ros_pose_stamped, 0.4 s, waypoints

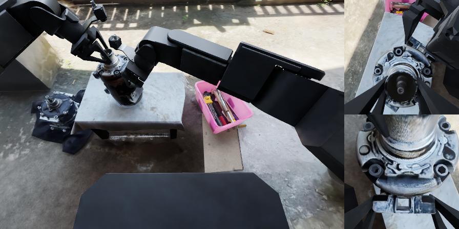R 595 151 392, 17 49 -85, 94 -33 -1, 75. L 624 229 452, 7 -54 -84, -97 -24 7, 42. Base. Camera 220 24 783, 50 0 -87, 0 -100 0
right_pose: {position: {x: 0.5946, y: 0.1513, z: 0.3919}, orientation: {x: -0.786, y: -0.555, z: -0.218, w: 0.160}}
right_gripper: {position: 0.0753}
left_pose: {position: {x: 0.6243, y: 0.2290, z: 0.4523}, orientation: {x: 0.760, y: -0.583, z: 0.204, w: 0.202}}
left_gripper: {position: 0.0420}
base: {forward: 0.0000, left: 0.0000, turn_left: 0.000}

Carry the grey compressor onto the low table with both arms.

right_pose: {position: {x: 0.5887, y: 0.1322, z: 0.3812}, orientation: {x: -0.771, y: -0.546, z: -0.266, w: 0.193}}
right_gripper: {position: 0.0353}
left_pose: {position: {x: 0.6156, y: 0.2037, z: 0.4502}, orientation: {x: 0.766, y: -0.594, z: 0.192, w: 0.153}}
left_gripper: {position: 0.0006}
